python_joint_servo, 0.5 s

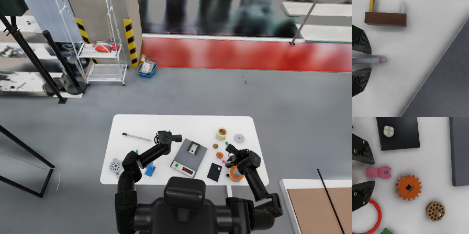R joints -12 -47 16 -98 16 44 71, 431 -357 12, 17 28 -94, 86 -51 0, 32. L joints -58 14 -72 -67 -31 57 -81, 515 123 13, -1 6 -100, -99 -14 0, 27. Camera -109 45 1399, 56 -1 -83, 2 -100 2
right.servo_j([-0.215, -0.816, 0.275, -1.705, 0.278, 0.760, 1.230])
right.gripper.move(0.032)
left.servo_j([-1.010, 0.247, -1.254, -1.171, -0.533, 1.001, -1.407])
left.gripper.move(0.027)

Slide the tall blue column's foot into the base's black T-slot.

right.servo_j([-0.208, -0.834, 0.262, -1.736, 0.274, 0.778, 1.245])
right.gripper.move(0.042)
left.servo_j([-1.024, 0.263, -1.262, -1.211, -0.542, 1.023, -1.438])
left.gripper.move(0.046)
